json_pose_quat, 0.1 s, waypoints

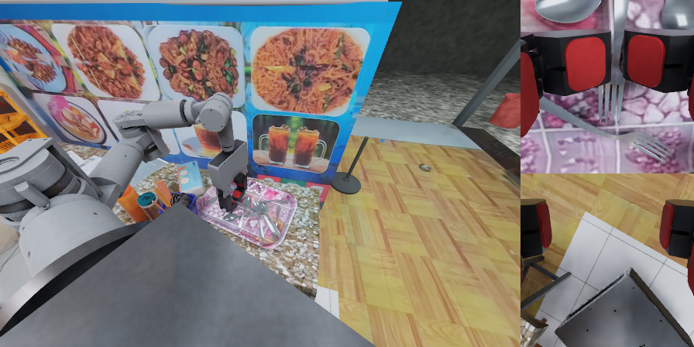R 416 -425 261, 29 0 -96, -65 -73 -19, 106. L 469 409 19, 0 0 -100, -100 -7 0, 2. Base. Head 35 43. Camera 123 32 665, 60 42 -68, 57 -82 0
{"right": {"position": [0.416, -0.425, 0.261], "rotation": [0.052, -0.921, 0.361, -0.134], "gripper": 0.106}, "left": {"position": [0.469, 0.409, 0.019], "rotation": [0.000, -0.733, 0.680, 0.001], "gripper": 0.002}, "base": [0.000, 0.000, 0.000], "head": [0.609, 0.749]}

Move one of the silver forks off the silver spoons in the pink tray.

{"right": {"rotation": [0.051, -0.921, 0.361, -0.134]}, "left": {"rotation": [-0.002, -0.731, 0.683, 0.001], "gripper": 0.000}, "head": [0.607, 0.749]}
